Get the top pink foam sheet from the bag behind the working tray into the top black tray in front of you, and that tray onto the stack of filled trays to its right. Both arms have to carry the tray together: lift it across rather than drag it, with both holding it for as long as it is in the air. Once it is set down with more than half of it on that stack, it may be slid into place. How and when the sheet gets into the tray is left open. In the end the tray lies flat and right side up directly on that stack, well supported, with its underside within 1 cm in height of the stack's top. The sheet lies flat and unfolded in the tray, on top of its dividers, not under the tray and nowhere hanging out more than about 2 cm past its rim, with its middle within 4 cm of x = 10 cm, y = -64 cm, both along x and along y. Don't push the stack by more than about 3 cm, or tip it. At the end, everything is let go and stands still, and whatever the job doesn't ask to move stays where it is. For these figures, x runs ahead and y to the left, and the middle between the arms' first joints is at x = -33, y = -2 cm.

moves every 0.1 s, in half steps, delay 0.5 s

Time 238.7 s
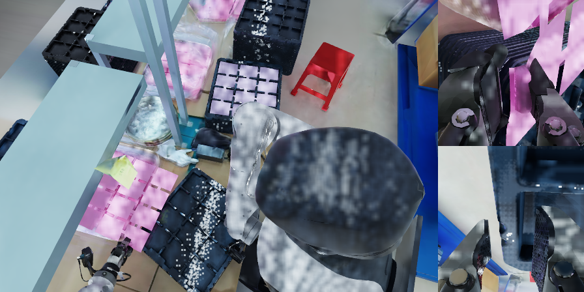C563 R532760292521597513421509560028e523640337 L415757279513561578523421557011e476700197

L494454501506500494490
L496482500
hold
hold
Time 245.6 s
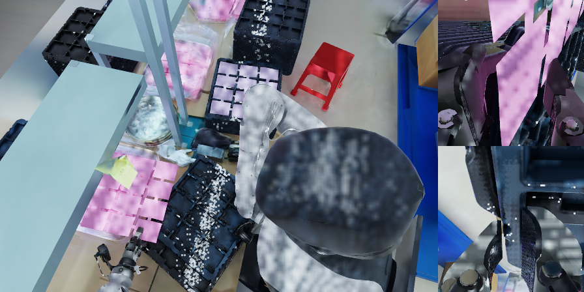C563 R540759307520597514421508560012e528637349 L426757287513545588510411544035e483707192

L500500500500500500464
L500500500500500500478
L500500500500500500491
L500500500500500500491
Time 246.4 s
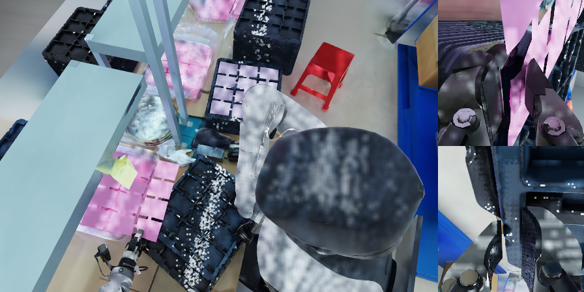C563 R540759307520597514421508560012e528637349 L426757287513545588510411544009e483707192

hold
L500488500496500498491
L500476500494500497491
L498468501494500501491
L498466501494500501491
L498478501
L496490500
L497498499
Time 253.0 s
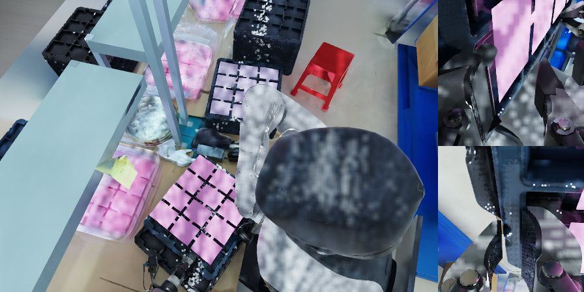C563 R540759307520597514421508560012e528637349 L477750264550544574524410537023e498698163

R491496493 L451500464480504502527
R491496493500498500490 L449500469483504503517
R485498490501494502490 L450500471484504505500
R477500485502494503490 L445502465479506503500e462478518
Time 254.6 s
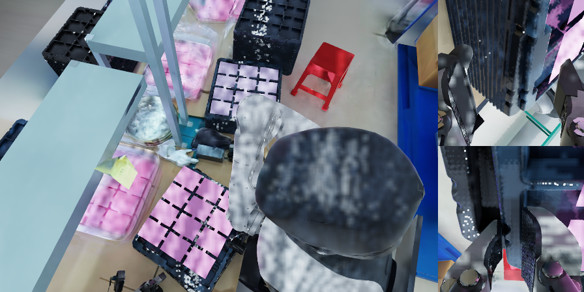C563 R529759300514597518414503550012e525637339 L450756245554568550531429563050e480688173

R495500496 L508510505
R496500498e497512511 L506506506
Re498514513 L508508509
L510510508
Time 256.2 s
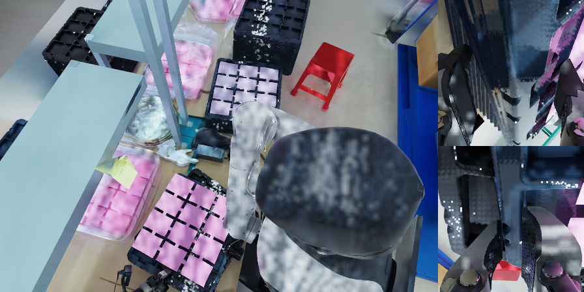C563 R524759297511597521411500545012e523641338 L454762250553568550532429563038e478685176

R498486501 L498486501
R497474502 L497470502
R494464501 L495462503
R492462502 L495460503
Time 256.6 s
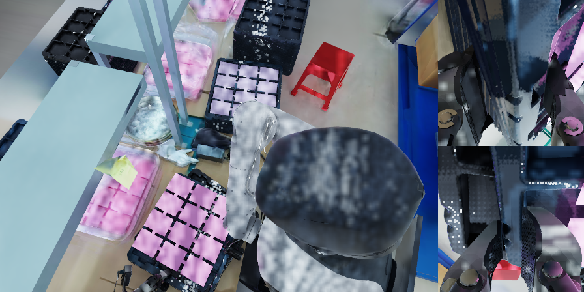C563 R525759297511597521411500545012e523640339 L454762249553569550532429563035e478684175

R494476501 L497474502
R496492500 L499490503
hold
hold
R506494529500498500490 L506494529
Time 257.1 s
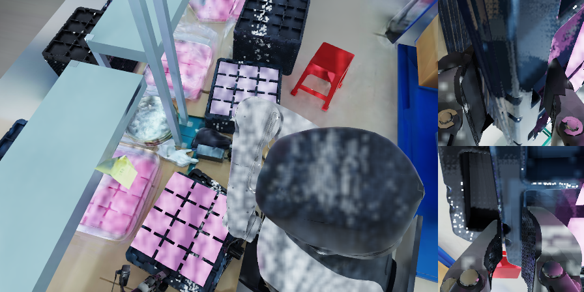C563 R524753297511597521411501545012e525638340 L454756250553569550531430564035e478683174

R511490558 L513490557
R513490565 L514488566
R514490564 L515488565
R515490568 L515488568
R514490564 L514488564
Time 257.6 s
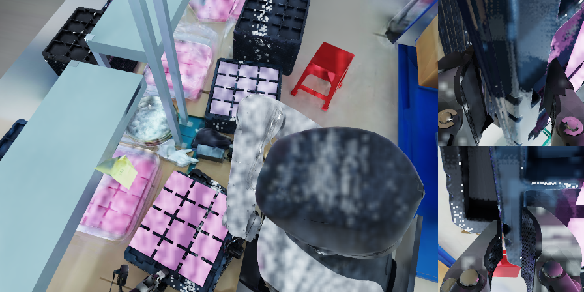C563 R524752299511597521411500545012e527635343 L454755251553569550531430564035e477682175

R514490564 L514488564
R515490568500498500490 L515488568500500500490
R514492564 L514488564e483496531
R516492563e551488547 L517490564e484496532
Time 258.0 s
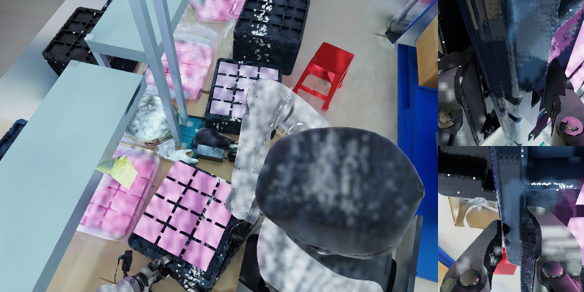C563 R527750313511597521410500544012e533630351 L457753265553569550531430564035e475684179

R521492567e557490550 L519490568
R521492559 L519490563
R521494559 L520492562
R522496564 L521494567
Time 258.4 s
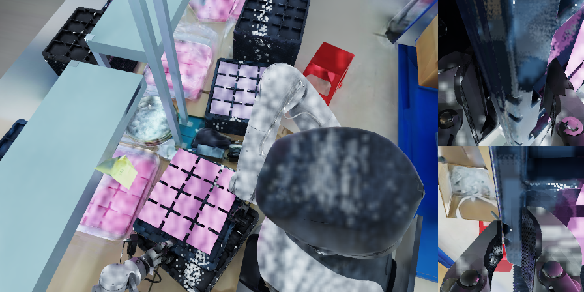C563 R529748326510597521410500543012e542626360 L460751277553569550530430564035e472685186

R523496558 L520494562
R526496556 L522496561
R528498560 L524496565
R527498554 L524498560
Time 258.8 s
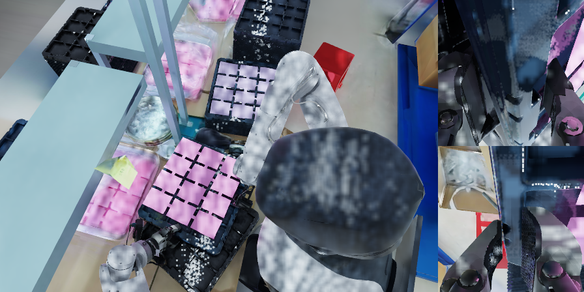C563 R533746339510597521410500543012e553624368 L464749290553569550531430564035e470686193

R527498554e567506528 L524498560
R530500559e575508528 L527498565
R531502552 L524498560
R531500552 L524498560
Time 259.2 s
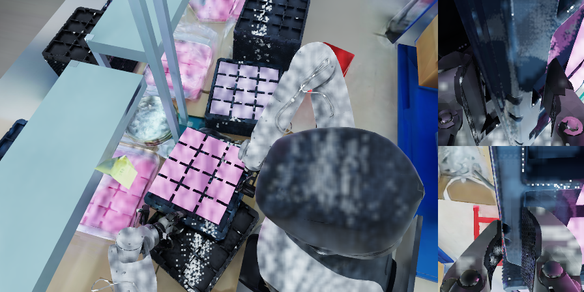C563 R537746352510597522410500543012e565623373 L469749303553569550531430564034e469688202

R530500559 L524498565e510518552
R527500554498504501490 L522498561e512518548
R530500554 L526498559
R531500561498500501490 L529500562
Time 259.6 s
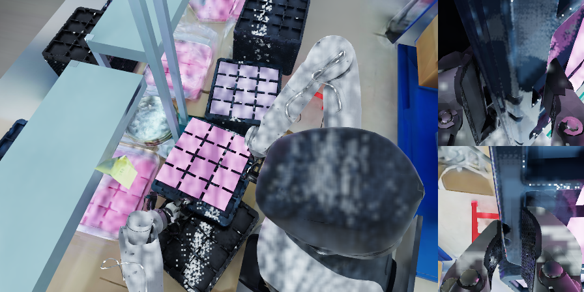C563 R543746364510597522410500543012e577623378 L474749315553569549531430564034e469690211

R527500558e554508501 L527500558503498501490
R526500559500500500490e549510501 L528500555501496502490
R527500561500498500490 L531500556500494500490
R529500564500496500490 L534500557500494500490
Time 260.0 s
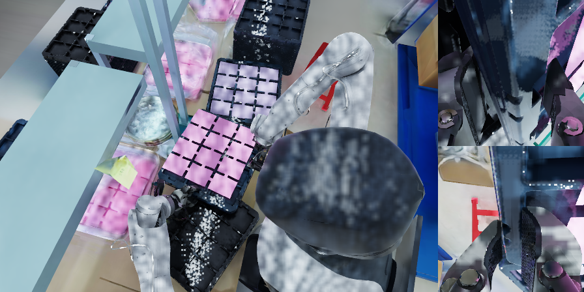C563 R549746375510597521410500544012e589623379 L479749327553569549531430564034e471692221

R527500565500496500490 L534500554500492500490
R527500565499494498490 L536500553502492499490
R527502565499494498490 L538500552502492499490e528524532
R520502542 L525498534e522520522
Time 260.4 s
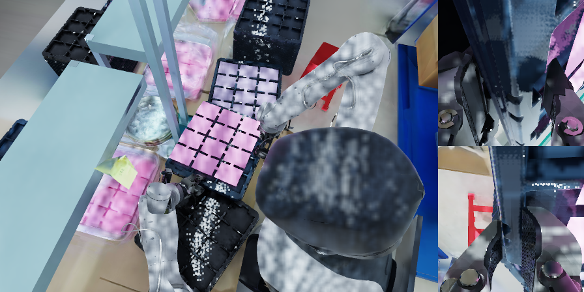C563 R554746389510597521409500542012e598624379 L486749338552569551530430564034e473693230

R519500544500496500490 L528498535502494499490
R520500558498492501490 L534500542500490500490
R528502567499492498490 L543500549500490500490
R520502546e487494498 L529500534502492499490
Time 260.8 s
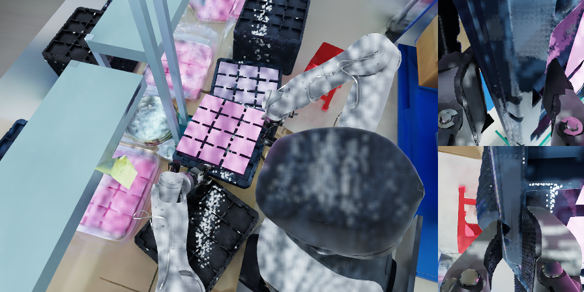C563 R559746402509597522407500537012e603624378 L493749349549569553527430566034e477696237

R520502546500496500490e483492499 L530500536502492499490
R524502560500490500490 L537500543500490500490
R529502569501490497490 L546500550500490500490
R520502546 L529500534502494499490
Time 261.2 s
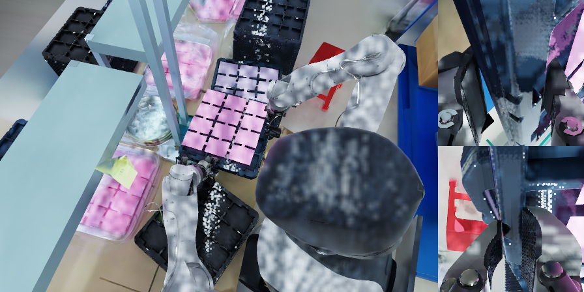C563 R563746414507597522405500532012e605625378 L500749357546569556523430567034e482699243

R519506544499496498490 L528504535502494499490
R520508558500492500490 L534508545500490500490
R523510558499494498490 L536508546500492500490
R520512546499496498490 L530508538500494500490
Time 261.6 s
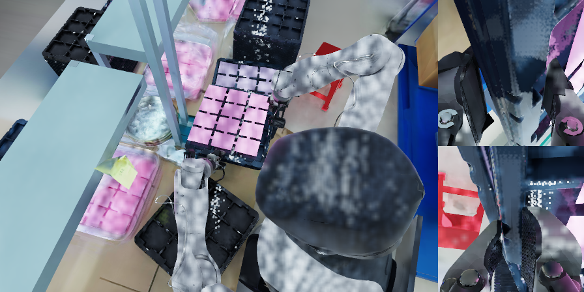C563 R566746426506597523403500526012e604625378 L507749365542569559519430569034e487701248

R513512541500494500490 L522508533500494500490
R513510534 L519508528500494500490
R511510526 L515508521
R508508518499498498490 L509506515
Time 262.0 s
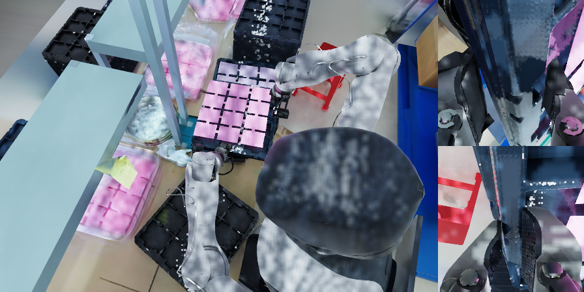C563 R570747436505597523402500522012e603628380 L514750373540569561516429569034e493702254

R504510511 L504510511499498498490
R503510505 L501514509
R503510501 L499516505502498499490
R503512501501498497490 L498516504e497494502
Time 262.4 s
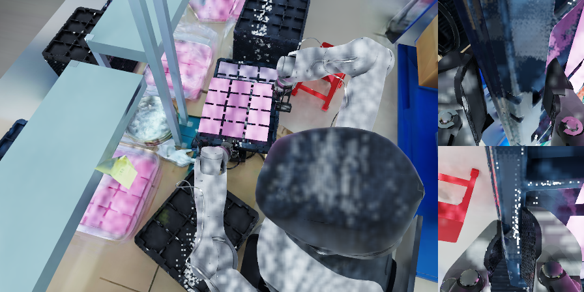C563 R572748444504597523402500519012e602631383 L518751379538568562514429569034e498701260

R503512501 L498516504e497490506
R503514498 L495516503
R503510498 L497512502
R502506496 L496508500
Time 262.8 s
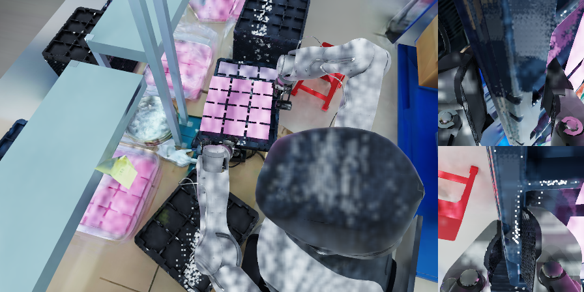C563 R573749447505597524402500518012e601633384 L520753381538568563512429569034e501700262

R501504495 L496506500
R501504495 L495504499
R501504495 L496504498
R501504495 L496504498
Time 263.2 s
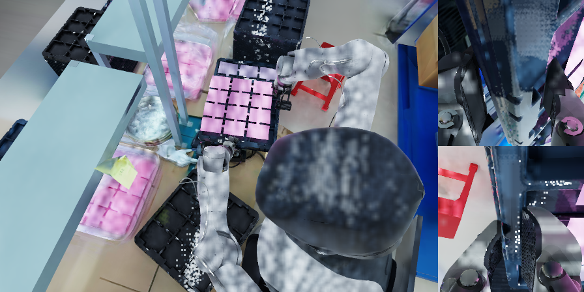C563 R573751448505597525402501517012e601634384 L520755382538567564512428568034e501699263

R501504495 L497504499
R501502495 L497504499
R500502496 L497502499
hold
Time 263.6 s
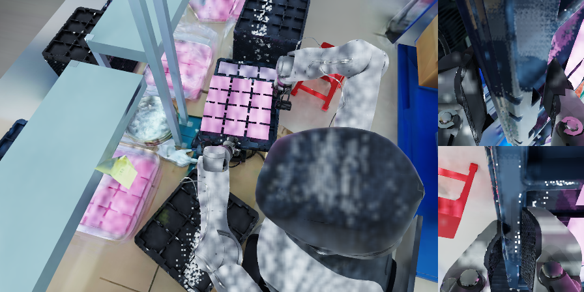C563 R573751447505597524401501517012e601634385 L520755382538567564512428569034e501699263

hold
L497502499500498500520
L497502499500498500520
L500500500501500497517
R501498506
R501498506
R500498504
R500498504
R505496520 L493484488
R509496532 L485472474
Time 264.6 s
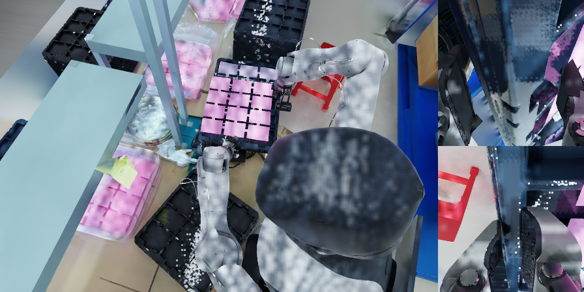C563 R573751446505597523401501517012e601634385 L519756381538567564511429569053e501699263

R514496547 L477464465
R516498558 L478462462
R518498566 L476456459
R518500566 L472456456
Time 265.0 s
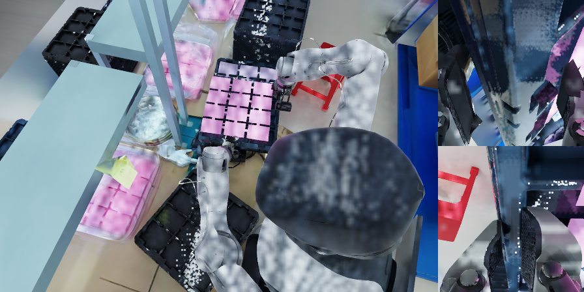C563 R573751448505597523401501517012e600635385 L520754381538567563511428569053e499700261

R511500542 L482472473
R512500537 L493490492
R513500541 Le487486498
R514498543 Le486484499
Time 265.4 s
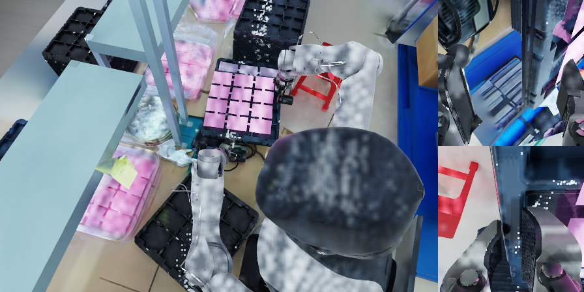C563 R576751458505597523401501517012e599639387 L515746373538567563511429569053e493702254

R508500525 L496506498
R508500521 L499504498
R506500522
R506498522
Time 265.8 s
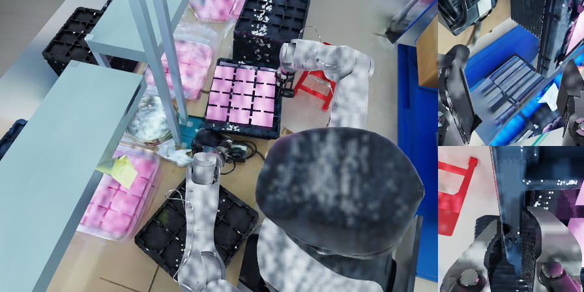C563 R579751467505597523401501517012e596645389 L513742370539566564510428568053e489702250

R506498518 Le487484501
R505500516 Le486482499
R504500514 L495502499
R504498514
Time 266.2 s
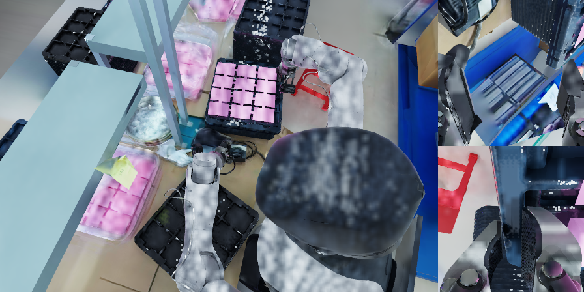C563 R580751472505597524401501517012e594650391 L513743370538567564511428569053e487700250

R502498515
R501500509
R500500504
R498498501 Le491488501
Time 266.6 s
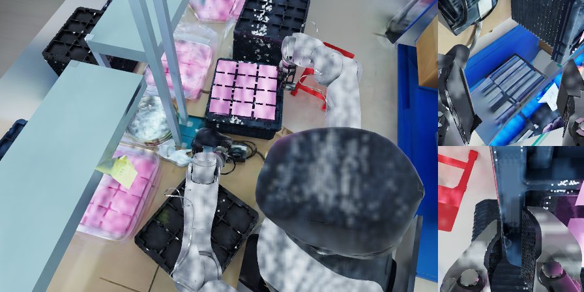C563 R582751475506597524401501517012e592653392 L512743370538567564511428569053e486699250

R497498502 Le491488501
R497496502
hold
hold
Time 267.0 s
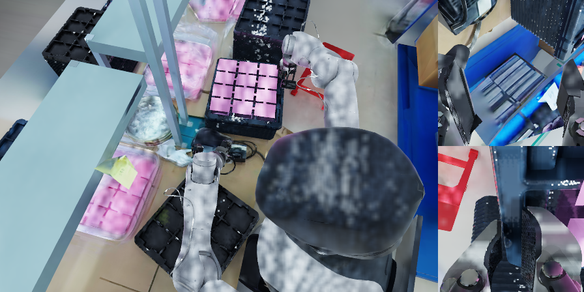C563 R582751477506597524401501517012e591655392 L513743370538567564511428569053e486698250

hold
R498498501500500500516
R498500501500500500516
R500500500500500500512
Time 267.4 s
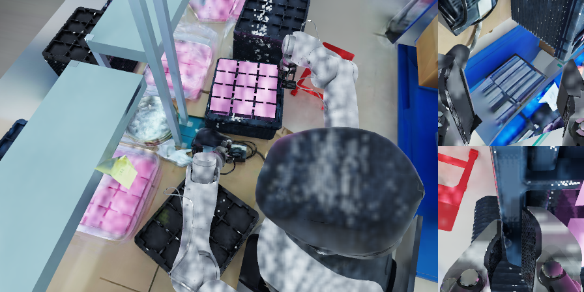C563 R582751477505597524401501517012e591655392 L513743370538567564511428569053e485697250

hold
hold
hold
hold
R500454496
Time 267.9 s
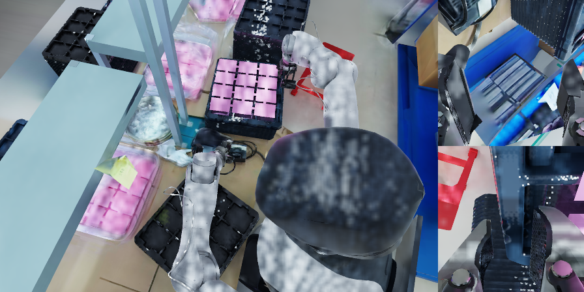C563 R582751477505597524401501517026e591654392 L513743370538567564511428569053e485697250

R498406492
R489424502
R490468503
hold
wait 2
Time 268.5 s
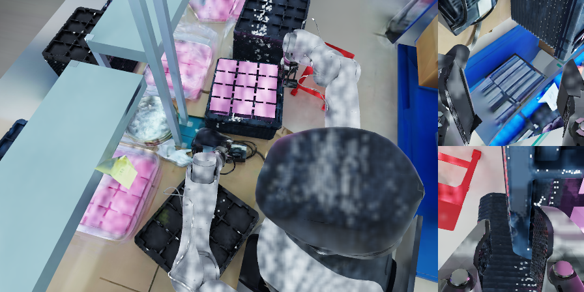C563 R583743476507597523402503517026e592651391 L513743370538567564511428569053e485697250

hold
hold
hold
hold
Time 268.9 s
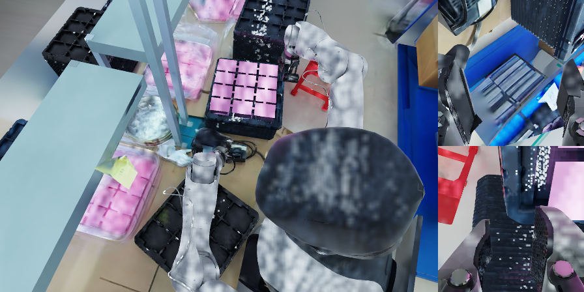C563 R581739476505597524401501517026e593646390 L513743370538567564511428569053e485697250

hold
hold
hold
hold
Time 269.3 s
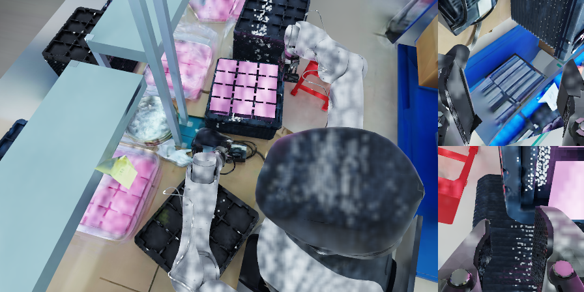C563 R581739476505597524401501517026e593646390 L513743370538567564511428569053e485697250

hold
hold
hold
hold
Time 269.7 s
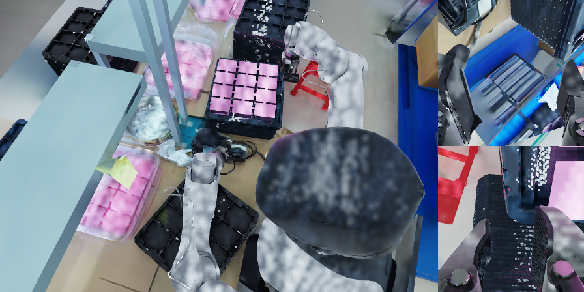C563 R581739476505597524401501517026e593646390 L513743370538567564511428569053e485697250

done
